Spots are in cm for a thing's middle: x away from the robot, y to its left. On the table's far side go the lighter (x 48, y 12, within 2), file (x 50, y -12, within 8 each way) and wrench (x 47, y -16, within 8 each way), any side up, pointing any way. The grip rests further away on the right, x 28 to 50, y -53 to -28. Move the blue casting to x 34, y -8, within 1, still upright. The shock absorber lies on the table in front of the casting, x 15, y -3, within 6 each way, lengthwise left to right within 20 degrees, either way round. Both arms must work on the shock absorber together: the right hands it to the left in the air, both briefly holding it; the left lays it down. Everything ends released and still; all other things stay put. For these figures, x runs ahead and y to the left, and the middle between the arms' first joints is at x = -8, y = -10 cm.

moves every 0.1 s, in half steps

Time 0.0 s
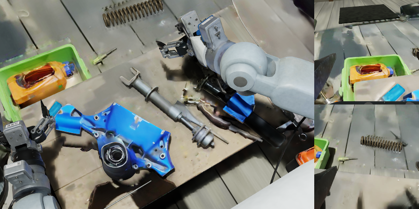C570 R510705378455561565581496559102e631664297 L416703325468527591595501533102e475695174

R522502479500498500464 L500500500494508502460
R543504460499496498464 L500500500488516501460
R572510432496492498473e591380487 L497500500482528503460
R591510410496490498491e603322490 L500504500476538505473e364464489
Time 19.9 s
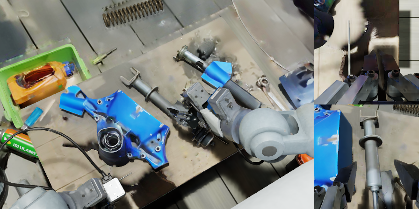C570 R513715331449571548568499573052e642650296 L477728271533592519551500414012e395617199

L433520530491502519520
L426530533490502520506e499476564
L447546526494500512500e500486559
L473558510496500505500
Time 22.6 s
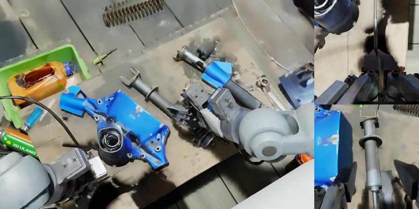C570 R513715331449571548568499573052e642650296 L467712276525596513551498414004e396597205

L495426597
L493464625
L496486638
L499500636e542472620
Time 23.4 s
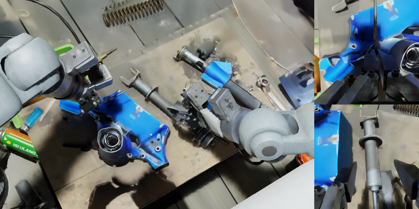C570 R513715331449571548568499573052e642650296 L468703327524596513549499413004e412585248

L497498640e569504596
L496510638e573516595
L489522636501500502496
L490562606
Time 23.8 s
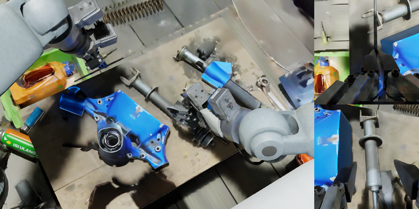C570 R513715331449571548568499573052e642650296 L470706353525596513548500412004e426591266

L490594583
L491624539
L492630513e507610520
L493612500e497598507
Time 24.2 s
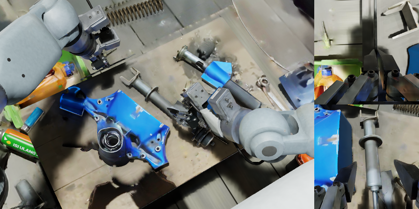C570 R513715331449571548568499573052e642650296 L468729360523596513548500412004e432608275

L503590500
L501556504
L500538503
L497518502
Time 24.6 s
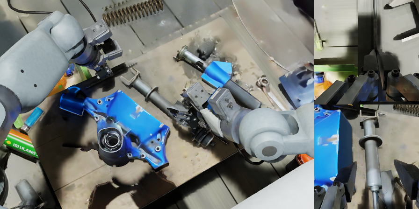C570 R513715331449571548568499573052e642650296 L469740360524596513549499413004e433618276

L497506502e495514496
L498500504e494510495
hold
hold
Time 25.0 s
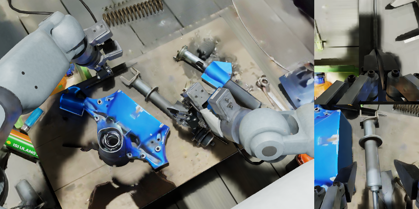C570 R513715331449571548568499573052e642650296 L469740361524596513549500413004e432620276

hold
hold
R497526502500500500489 L497500500500498500515
R492552503500496500489 L497500500500498500515
R498578501499496498492 L500500500500500500512
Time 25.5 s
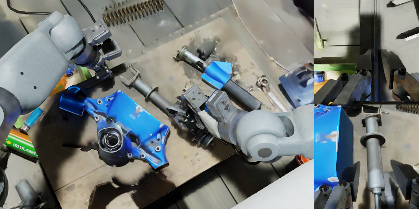C570 R512719331447570548567500574043e641652296 L468740361524596513550500413014e432620275

R502586503
R504580499
R504568499 Le494510495
R504538499499500498460 L502476499e485496489
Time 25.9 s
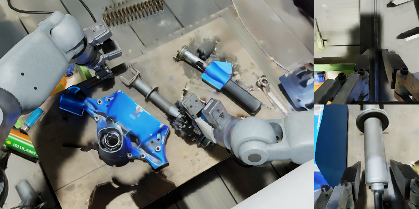C570 R512734331447571547566499575036e639657294 L468740360524596513549500413018e431619274

R504516499499500498460 L503450498
R500502500500500500470 L506412484503500498500
R500502500500500500470 L510386469
R500502500500500500470 L510376459504502495500
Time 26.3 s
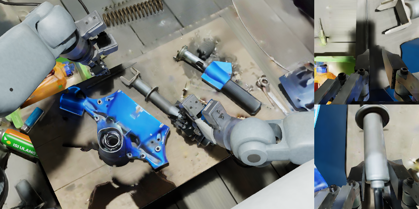C570 R512735331448571547566499575030e639657294 L468723356525596514550500414018e423609268

L516372457504504495500
L512374455502502496500
L515374455504502495500
L514382444505502494500
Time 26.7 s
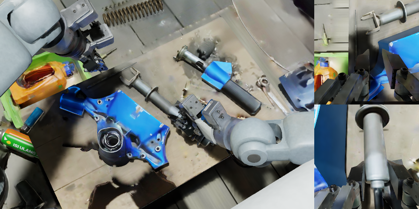C570 R512735331447571547566499575030e639657294 L470698347528595516550500413018e415595256

L513390432506502491500
L519418406508502487532e458440400
L521440389508502484532e454454380
L517474370508502484522
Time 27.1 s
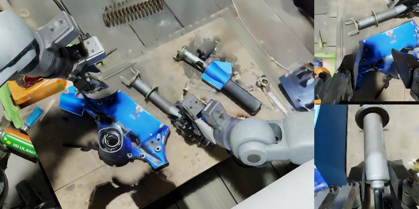C570 R512735331447571547566499575030e639657294 L472682329537590522550500414046e405586234

L522492369510502480506
L527500363512504479500
L527500363512504479500e472536343
L528500367509502479500e487544340
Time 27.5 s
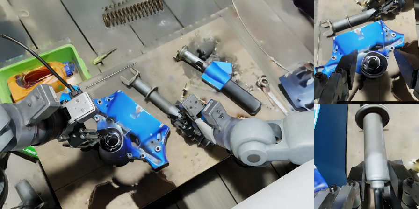C570 R512735331447571547566499575030e639657294 L475682303550582529550500413049e397593204

L524500372510500480500
L523498398508502484500
L521498426505502487500
L513498466503500493500
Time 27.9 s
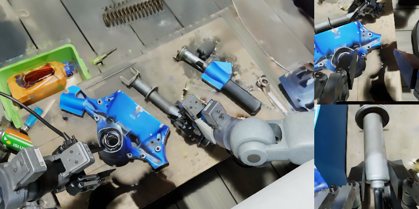C570 R512735331447571547566499575030e639657294 L478682285558575533549500413049e398603180

L506500488
hold
hold
hold
R500472500
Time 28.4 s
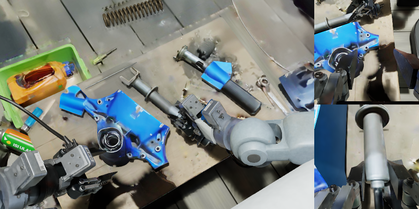C570 R512735331448571547566499575030e640656295 L478681284558574533550500413049e399604178

R499442498499498498490
R486400488501480502490
R467362482505464507490
R463348480506456508490
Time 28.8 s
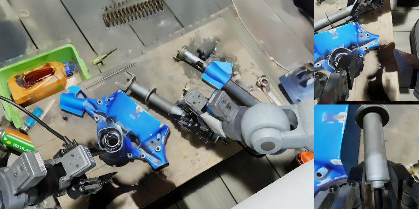C570 R512720326443574536553500585030e643644298 L478681284558574533549500413049e399604178

R464354477506454508490
R460368467506454508490
R457380464507456507490
R452410450506456505490
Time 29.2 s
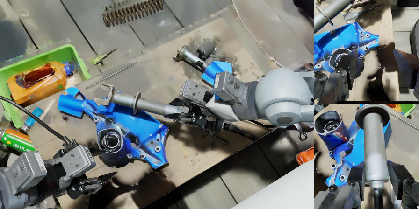C570 R507702319434573517527501596030e646630302 L478681284558574533550500413049e399604178

R447432440506456505490
R442458426502454506490e467530536
R440474423502454506490e455516554
R450498433503456505490
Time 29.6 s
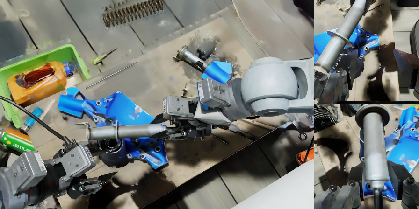C570 R496695303431572493490501600030e639636310 L478681284558574533550500413049e399604178

R454508439503454505490
R462520446501456504490
R463524452501456504490
R471522467502464503490e448506544
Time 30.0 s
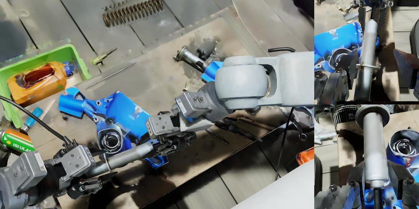C570 R490702292436572472460501592030e629642317 L478681284558574533550500413049e399604178

R476514473500472503490e455494540
R485502489502484503490
R489494495502494503490
R493486497
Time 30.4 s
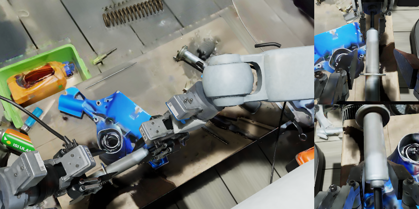C570 R488705290440572467452500588030e624642322 L478681284558574533550500413049e399604178

R492486496
R494486495
R494486495
R494486495
R494486495
R494486495
R494486495
R496490498
